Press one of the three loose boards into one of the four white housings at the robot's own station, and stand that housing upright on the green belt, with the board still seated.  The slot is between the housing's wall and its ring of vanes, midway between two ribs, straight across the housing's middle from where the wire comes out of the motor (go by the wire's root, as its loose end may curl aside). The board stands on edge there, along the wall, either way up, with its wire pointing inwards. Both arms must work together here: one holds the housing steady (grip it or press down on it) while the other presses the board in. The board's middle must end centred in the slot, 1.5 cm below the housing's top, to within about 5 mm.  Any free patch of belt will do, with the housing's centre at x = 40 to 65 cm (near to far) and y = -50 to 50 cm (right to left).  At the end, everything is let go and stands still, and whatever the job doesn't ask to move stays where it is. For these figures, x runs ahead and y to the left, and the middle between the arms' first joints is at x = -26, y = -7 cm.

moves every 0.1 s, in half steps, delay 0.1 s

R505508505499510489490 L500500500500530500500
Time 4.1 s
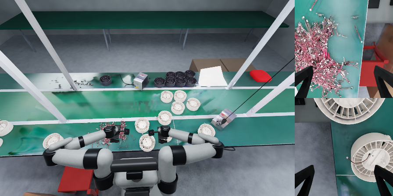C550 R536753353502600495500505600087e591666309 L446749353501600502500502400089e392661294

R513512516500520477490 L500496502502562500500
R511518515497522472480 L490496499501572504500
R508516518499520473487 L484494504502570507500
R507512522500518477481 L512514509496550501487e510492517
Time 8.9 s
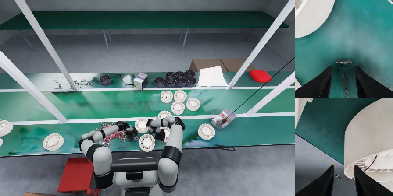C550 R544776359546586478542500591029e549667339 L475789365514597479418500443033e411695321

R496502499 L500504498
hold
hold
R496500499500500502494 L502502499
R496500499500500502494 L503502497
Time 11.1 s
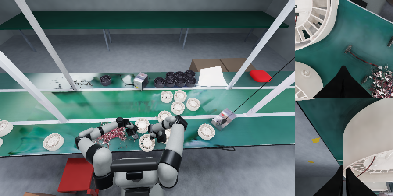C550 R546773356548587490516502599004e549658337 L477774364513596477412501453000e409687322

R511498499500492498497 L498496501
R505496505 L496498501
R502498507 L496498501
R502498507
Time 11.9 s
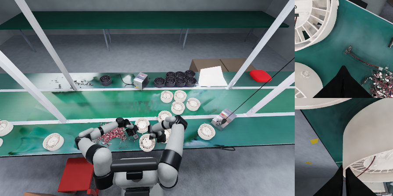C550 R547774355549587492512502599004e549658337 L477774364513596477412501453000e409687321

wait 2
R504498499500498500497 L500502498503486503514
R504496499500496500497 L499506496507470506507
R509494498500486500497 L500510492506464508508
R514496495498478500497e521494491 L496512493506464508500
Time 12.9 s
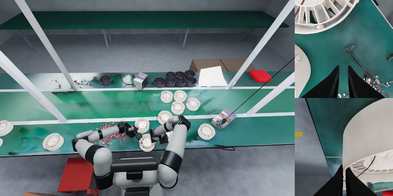C550 R553773355550586506484502599004e554654334 L476776364510599491440499420015e406687318

R518496502500464500497e527486484 L501514490504466507508
R516498502500462500497e532490481 L502512490504464507506
R522502495498466501497 L507512487504464507509
R521502497496464501497 L509512488504466507507
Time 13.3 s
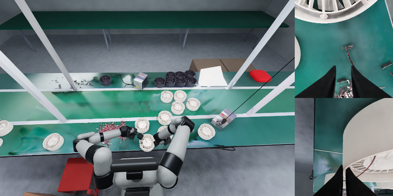C550 R557772356546586521456502590004e559651330 L474778363504600498466499406026e408691318

R516498508500464500497 L509514488504466509509
R517500506500464500497 L509514490502466509506
R518504501498466501497 L513520491501478504505
R520506495496468501497 L510528494502488500500
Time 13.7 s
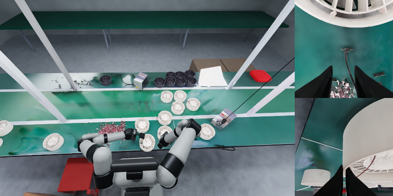C550 R560771359540586533435501576004e566650325 L475781361500600499484499401032e410695319

R518504501496468499497 L503536497
R516504502496466499497 L496540499
R515504506498466500497e541502459 L498532500
R516502508498466500497 L504522501
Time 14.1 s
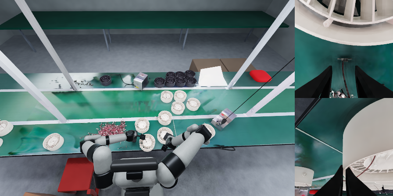C550 R562771360530586541417502556004e575650317 L475787360499600499487499401033e412699319

R517502515500466500497 L503510503
R510500519500464500497 L503506503
R512500519500464500497 L503502505
R510500519500464500497e515500481 L503502505
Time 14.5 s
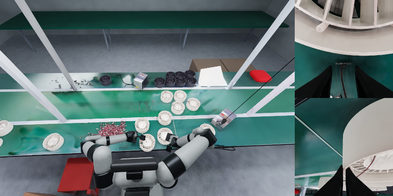C550 R564772364517587547405503530004e579649313 L475788360499600499487499401033e412700319

R508500518500464500497e515502483 L503502505
R507500520500466500497 L501502504
R501500521500464502497
R499502520500462500497
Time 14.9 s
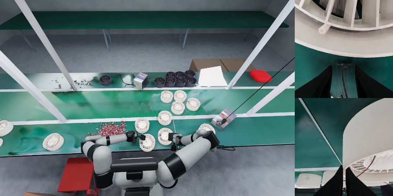C550 R566771367507586550400502509004e581650311 L475788360499600500486499401033e413700319

R493502519498462500497e511512497
R492502516498462500497e514516493
R495502519500466502497
R501506513498464500497
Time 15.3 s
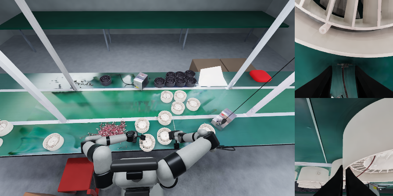C550 R565771372492586550402503479004e581651312 L475788361499600500486500401033e413700319

R492506515498462500497
R482506514498462500497e507520506
R482508512498462500497e512524503
R488506514498466501497
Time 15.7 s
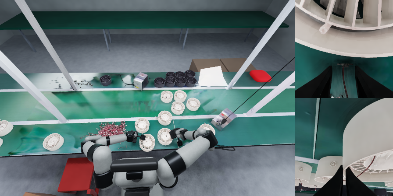C550 R561772375480586546410503456004e581653314 L475788361499600500486500401033e413700319

R493506511498466500497
R482508512498462500497
R473508510498466501497e501524513
R479508509498472501497e506524508
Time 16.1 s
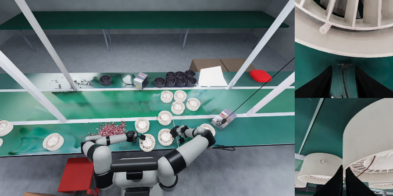C550 R558771379469586540425503433004e580657316 L475788361499600500486500401033e413700319

R494508500498486501497
R504516491496494499497
R499512496
R497512497
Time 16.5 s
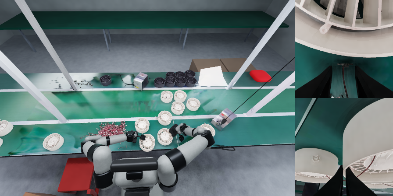C550 R559773379468587538428503431004e581659317 L475788361499600500486500401033e413700319

R494512499
R494512499
R494510499e506514500
R496510501e507512498
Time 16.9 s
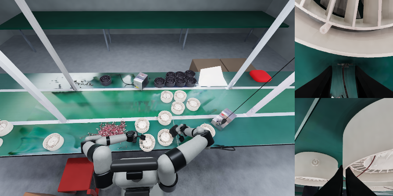C550 R559775378467587537429503430004e581660317 L475788361499600500486500401033e413700319

R498508500
R500508494
R499504496
R499504498
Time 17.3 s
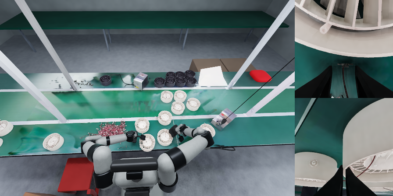C550 R558776379467587537429502430004e582662317 L475789361499600500486500401033e413701319

R499504498
R499504498
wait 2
L502502499
L505504497
L505504497
L505504495
L501502496
hold
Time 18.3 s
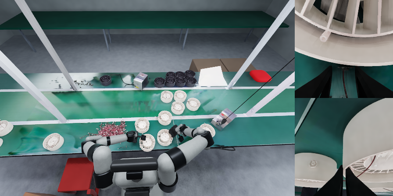C550 R558776378467587537429502430004e582662317 L477789360500600500486500401033e413701319

hold
hold
hold
hold
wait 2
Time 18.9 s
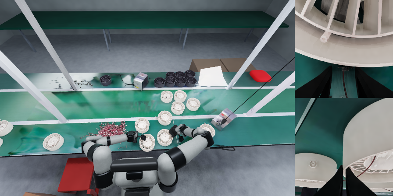C550 R558776378467587537429502430004e582662317 L476789360500600500487500401033e413701319

hold
L500500498500502500467
L500500498500502500467
L502500499500502500480
L502500500500500500485
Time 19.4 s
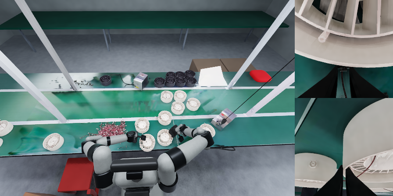C550 R558776378467587537429502430004e582662317 L476789360500600500486500401017e413701319

L500500498500500500485
L502500499500500500485
L500498500
L500494500
L500494500499502498490
L499496498495506495490
L502494500493516488490
L500494502487520484490
L495492505486524482490
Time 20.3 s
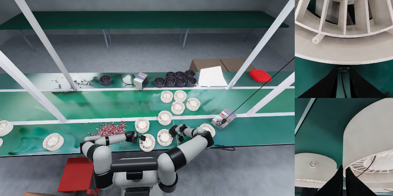C550 R558776378467587537429502430004e582662317 L478788359509599494473497404017e410699317

L492492508488524481490
L485498509488522482490
L486500505485524484490
L490500506486524482490
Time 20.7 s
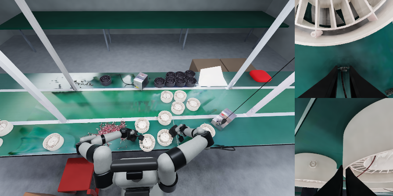C550 R558776378467587537429502430004e582662317 L478787361520597484455494411017e407697316

L493500504486524482490
L491500504486524482490
L494502500485524480490
L497500503485524480490
